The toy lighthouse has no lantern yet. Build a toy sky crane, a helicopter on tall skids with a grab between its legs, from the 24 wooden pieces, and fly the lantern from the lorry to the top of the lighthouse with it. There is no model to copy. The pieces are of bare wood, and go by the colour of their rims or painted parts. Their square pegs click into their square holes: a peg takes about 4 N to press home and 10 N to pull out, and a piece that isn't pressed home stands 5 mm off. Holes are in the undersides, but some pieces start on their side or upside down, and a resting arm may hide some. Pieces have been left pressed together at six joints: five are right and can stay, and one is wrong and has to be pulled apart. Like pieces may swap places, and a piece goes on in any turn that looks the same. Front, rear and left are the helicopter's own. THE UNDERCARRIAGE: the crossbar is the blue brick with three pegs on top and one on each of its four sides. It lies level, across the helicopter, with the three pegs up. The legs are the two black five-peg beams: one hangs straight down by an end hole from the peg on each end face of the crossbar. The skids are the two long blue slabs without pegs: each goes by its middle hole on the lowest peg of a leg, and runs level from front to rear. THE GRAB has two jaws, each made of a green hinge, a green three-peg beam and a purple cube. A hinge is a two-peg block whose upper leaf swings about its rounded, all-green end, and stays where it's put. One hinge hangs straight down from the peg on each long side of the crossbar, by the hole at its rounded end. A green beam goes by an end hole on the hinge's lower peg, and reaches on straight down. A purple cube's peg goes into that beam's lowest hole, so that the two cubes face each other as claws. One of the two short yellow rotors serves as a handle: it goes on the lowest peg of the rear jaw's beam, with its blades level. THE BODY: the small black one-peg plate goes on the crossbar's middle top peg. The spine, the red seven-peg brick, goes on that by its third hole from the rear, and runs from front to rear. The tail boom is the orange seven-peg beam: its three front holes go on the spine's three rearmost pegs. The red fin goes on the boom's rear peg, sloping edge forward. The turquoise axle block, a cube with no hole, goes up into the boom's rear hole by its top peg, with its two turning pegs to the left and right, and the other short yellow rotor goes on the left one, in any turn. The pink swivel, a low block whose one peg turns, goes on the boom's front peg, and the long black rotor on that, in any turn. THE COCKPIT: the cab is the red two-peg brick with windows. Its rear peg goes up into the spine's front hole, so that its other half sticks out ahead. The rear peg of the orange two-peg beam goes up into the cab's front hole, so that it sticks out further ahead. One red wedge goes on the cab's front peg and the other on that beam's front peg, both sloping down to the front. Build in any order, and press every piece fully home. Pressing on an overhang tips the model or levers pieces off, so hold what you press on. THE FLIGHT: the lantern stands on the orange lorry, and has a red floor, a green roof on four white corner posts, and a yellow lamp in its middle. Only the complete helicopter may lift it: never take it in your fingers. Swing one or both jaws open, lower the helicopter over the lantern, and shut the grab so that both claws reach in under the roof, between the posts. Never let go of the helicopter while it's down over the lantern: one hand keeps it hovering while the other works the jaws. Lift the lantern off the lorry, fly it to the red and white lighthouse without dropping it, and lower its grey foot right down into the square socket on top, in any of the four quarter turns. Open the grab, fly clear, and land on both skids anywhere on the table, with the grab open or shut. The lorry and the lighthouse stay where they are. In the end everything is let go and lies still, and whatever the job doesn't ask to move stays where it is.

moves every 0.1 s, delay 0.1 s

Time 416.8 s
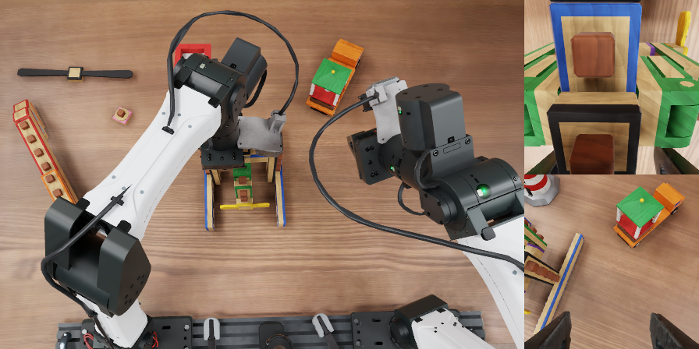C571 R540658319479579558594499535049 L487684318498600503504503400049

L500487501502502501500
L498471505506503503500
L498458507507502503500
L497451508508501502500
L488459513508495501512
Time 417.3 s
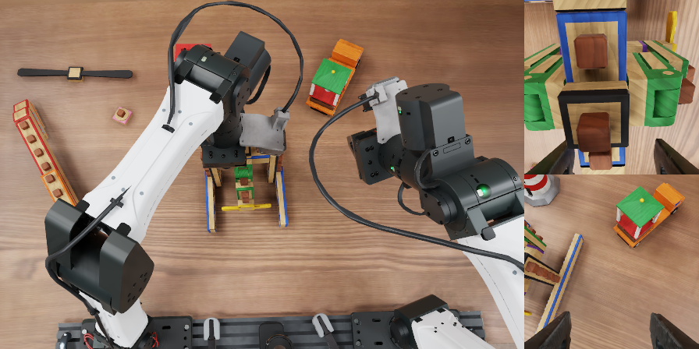C571 R540658319479579558594499535049 L488678317497600502503502400049

L479468518508489501512
L464484522508479501506
L450495528509469500500
L439503526509462499500
L434504519509459498500
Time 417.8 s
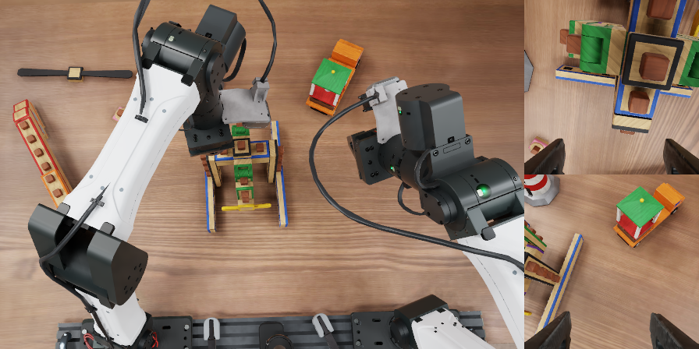C571 R540658319479579558594499535049 L480673324499600506525506403061

L432501513511458498500
L433500509512458498500
L433501503511457498500
L433503499510457497500
L433505494510457497500
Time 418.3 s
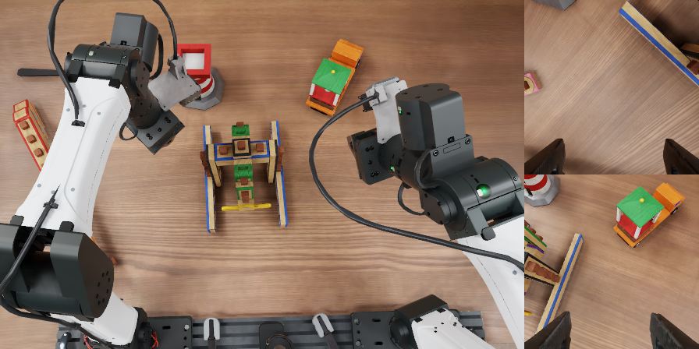C571 R540658319479579558594499535049 L456681330498599514572511432061

L433505491511457498500
L435505485511457498500
L436506482511457498500
L438506477511457498500
L439507473511457498500
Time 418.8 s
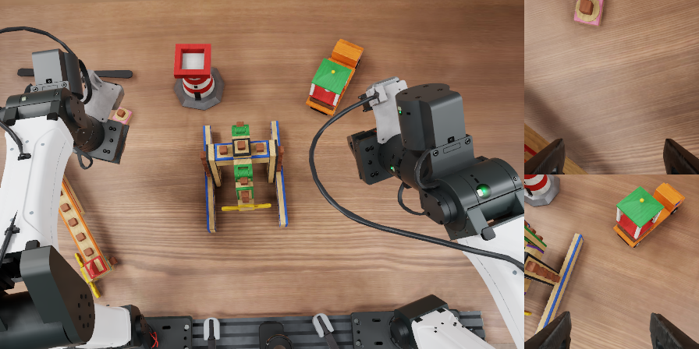C571 R540658319479579558594499535049 L431690327494597523598510483061

L443507469511458498500
L446507468511458499500
L454506468510462500500
L459505469509466500500
L472498479506477501500
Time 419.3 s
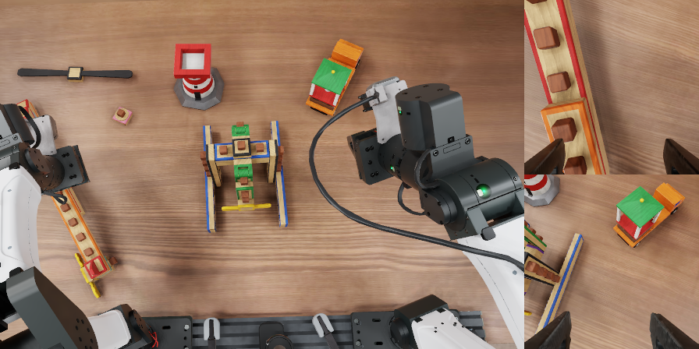C571 R540658319479579558594499535049 L412698317486595529593503536061

L482492489504487503500
L488489496503494504500
L489489497503496505500
L489489496502496506500
L489489496502497506500
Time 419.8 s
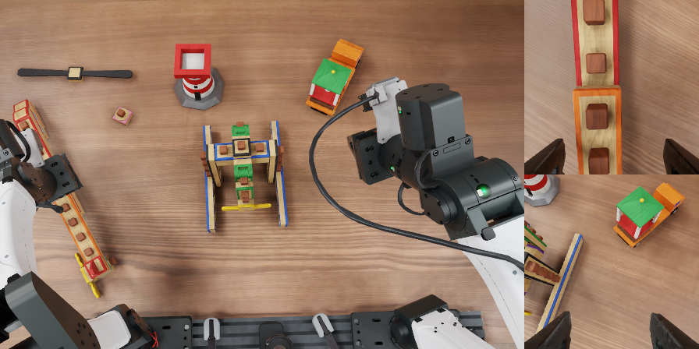C571 R540658319479579558594499535049 L408699314485594529588499548061

L489490496501497506500
L491495497500498504500
L494498498500499503500
L497499499
hold
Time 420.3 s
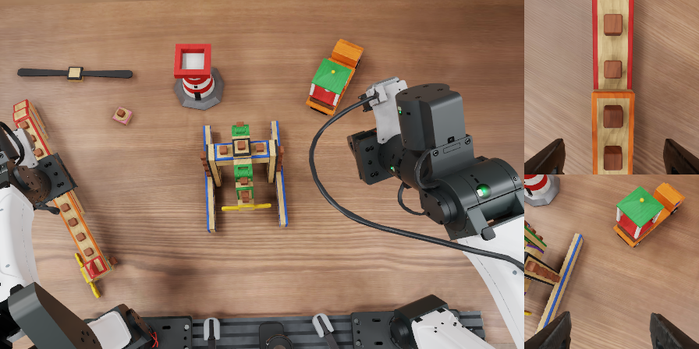C571 R540658319479579558594499535049 L406696313480593531586501551061

hold
hold
hold
L500510505499501500500
L499520510498502501500
L499527510497501500500
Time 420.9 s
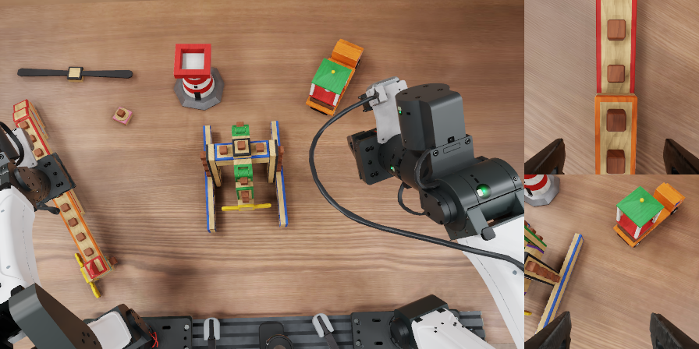C571 R540658319479579558594499535049 L405697314478592533586502551061

L500533506495501498500
L501529505496501498500
L501526506497501498500
L502522504497501498500
L503520503497501498500
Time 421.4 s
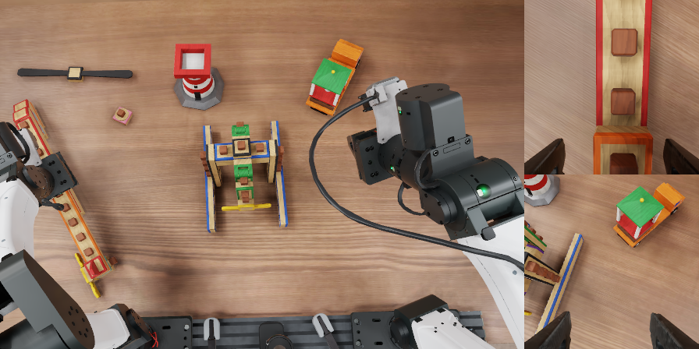C571 R540658319479579558594499535049 L402705317477592532586503552061

L503516502497501499500
L502513501
L502511500497501498500
L503509500498501498500
L504508500
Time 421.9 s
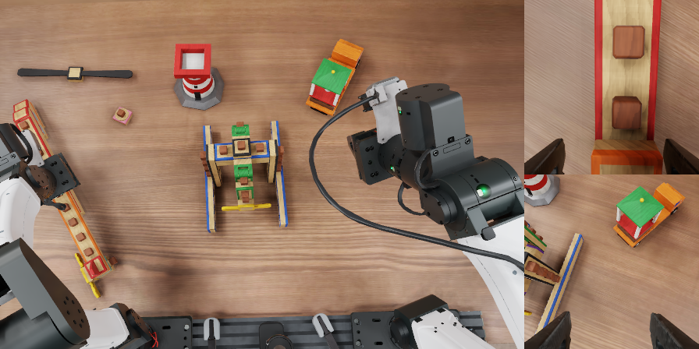C571 R540658319479579558594499535049 L402708318477592531585504552061

L505508501
L505508501498501498500
L505507501
L504506501498501499460
L502503501499501499460
